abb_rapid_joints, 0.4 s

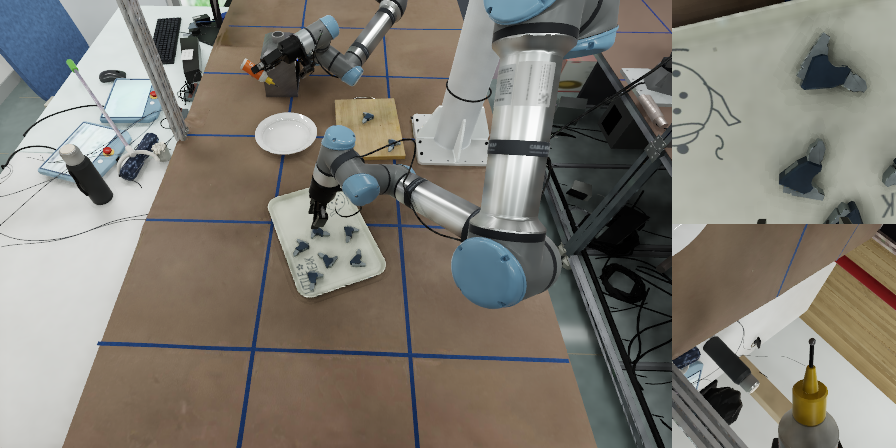R joints 35 -45 66 -3 71 -104, 675 -16 268, 77 61 -16, -33 61 72, 37. L joints -42 -94 -107 -113 -105 108, 471 429 74, 24 5 -97, -18 98 0, 54. Camera 393 1134 1015, 1 -59 -81, -100 -2 0
T_ROB_R: MoveAbsJ [35.0,-45.1,66.5,-2.6,70.8,-104.3], vmax, fine, tool0;
T_ROB_R: g_MoveTo 36.6;
T_ROB_L: MoveAbsJ [-42.1,-93.6,-106.5,-112.6,-104.5,108.4], vmax, fine, tool0;
T_ROB_L: g_MoveTo 54.0;

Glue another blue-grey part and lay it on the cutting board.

T_ROB_R: g_MoveTo 0.4;
T_ROB_L: MoveAbsJ [-38.7,-94.2,-100.9,-118.1,-102.3,105.9], vmax, fine, tool0;
T_ROB_L: g_MoveTo 53.8;
